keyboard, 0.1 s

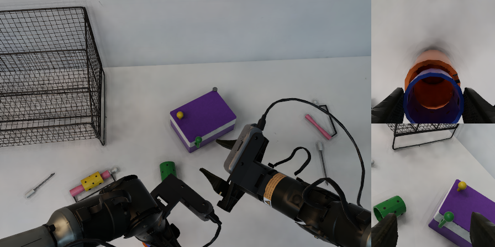R 56 614 273, -64 48 60, 50 -34 80, 56. L -57 675 153, 6 100 7, 73 1 -68, 43. Camera 783, 0 87 49, 100 0 0

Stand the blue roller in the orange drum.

L> f2 x6
